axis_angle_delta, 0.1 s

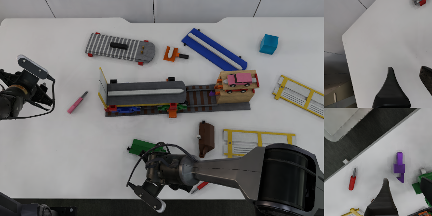R 131 -6 63, 11 -8 -99, 60 80 0, 55. L 413 405 112, 69 11 -72, -38 -78 -49, 45. Camera 11 5 845, 38 0 -92, -2 -100 -1

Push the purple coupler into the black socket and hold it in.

left position: -1.0 -1.4 -1.7; rotation: -0.91 0.22 -0.35 5.9; gripper: 4.5
